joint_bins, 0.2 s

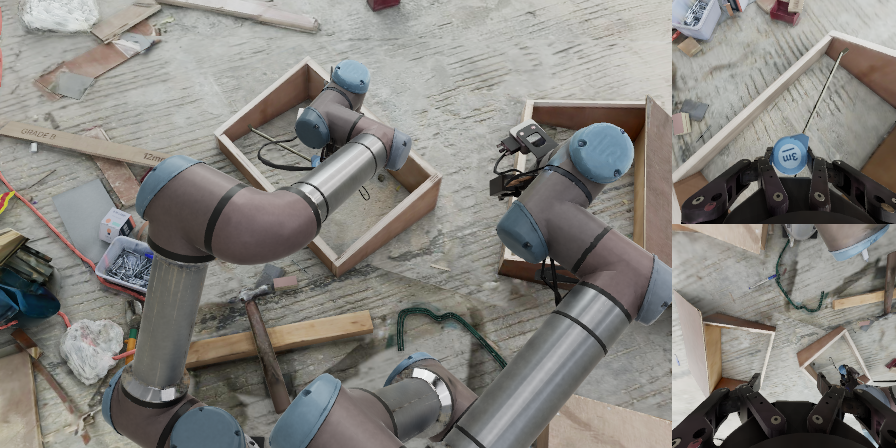R joints 46 -125 111 -94 -71 -41, 376 -297 409, 45 2 -89, -1 100 2, 88. L joints 61 -56 79 -108 -79 67, 676 62 101, 2 19 -98, 99 -11 0, 54. Camera -289 24 1305, 56 1 -83, 1 -100 0

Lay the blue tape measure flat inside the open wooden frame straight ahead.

128 128 128 128 128 128 255 128 131 131 123 128 128 42
